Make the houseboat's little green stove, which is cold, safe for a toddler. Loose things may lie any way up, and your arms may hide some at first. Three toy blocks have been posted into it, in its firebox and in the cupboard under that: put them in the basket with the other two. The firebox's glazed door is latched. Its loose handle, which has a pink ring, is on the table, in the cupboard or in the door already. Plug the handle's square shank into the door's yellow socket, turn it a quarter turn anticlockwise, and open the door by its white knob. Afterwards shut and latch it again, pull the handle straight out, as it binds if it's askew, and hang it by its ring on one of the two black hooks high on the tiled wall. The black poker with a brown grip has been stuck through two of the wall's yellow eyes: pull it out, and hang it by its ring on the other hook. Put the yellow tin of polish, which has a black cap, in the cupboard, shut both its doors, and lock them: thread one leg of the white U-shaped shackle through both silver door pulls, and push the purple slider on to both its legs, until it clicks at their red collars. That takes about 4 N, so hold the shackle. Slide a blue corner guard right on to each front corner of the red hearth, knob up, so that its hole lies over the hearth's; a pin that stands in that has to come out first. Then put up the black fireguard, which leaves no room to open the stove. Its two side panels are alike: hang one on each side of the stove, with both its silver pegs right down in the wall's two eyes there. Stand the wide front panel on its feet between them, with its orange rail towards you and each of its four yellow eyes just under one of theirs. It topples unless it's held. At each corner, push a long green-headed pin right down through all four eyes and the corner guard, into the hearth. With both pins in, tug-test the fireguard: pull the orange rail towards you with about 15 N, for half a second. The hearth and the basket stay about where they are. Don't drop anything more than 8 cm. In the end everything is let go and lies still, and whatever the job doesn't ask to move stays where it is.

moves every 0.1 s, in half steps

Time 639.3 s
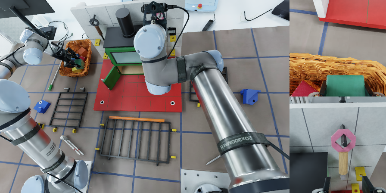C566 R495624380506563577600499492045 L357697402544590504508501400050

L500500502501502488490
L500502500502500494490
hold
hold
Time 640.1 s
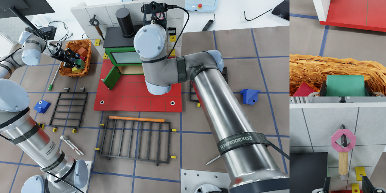C566 R495624380506563577600499492045 L357697402547588505508502400050

L500504500
L500504500
L500506500
L500506500
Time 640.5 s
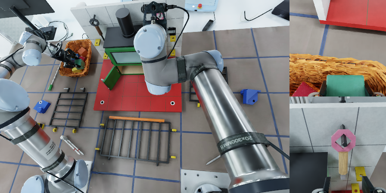C566 R495624380506563577600499492045 L357698402547588505508502400050

L500506500
L500506500
L500506500
L500504500
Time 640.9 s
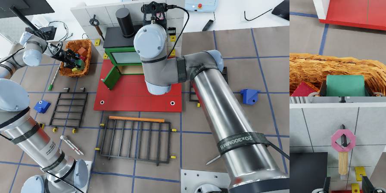C566 R495624380506563577600499492045 L357699402547588505508502400050

L500506500
L500506500
L500506500
L500506500
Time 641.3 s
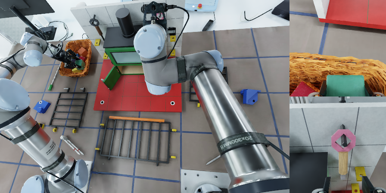C566 R495624380506563577600499492045 L357700402547588505508502400050

L500506500
L500504500
L500506500
L500506500
